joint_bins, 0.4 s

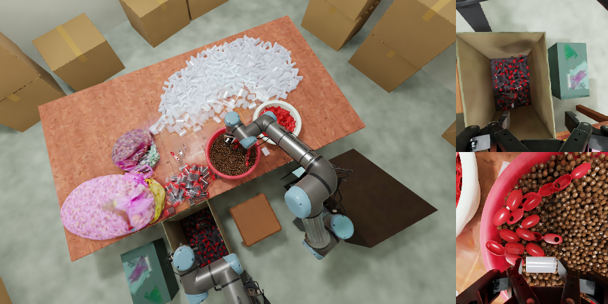R joints 87 -51 69 -108 -93 -14, 748 -232 113, 1 -5 -100, -19 98 -6, 62. L joints 73 -101 117 -107 -78 6, 438 370 217, 8 19 -98, 37 91 21, 87. Camera 419 96 1349, 22 -19 -96, -66 -75 0

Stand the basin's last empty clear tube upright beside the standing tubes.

128 129 129 127 128 128 182 128 128 128 128 128 128 255
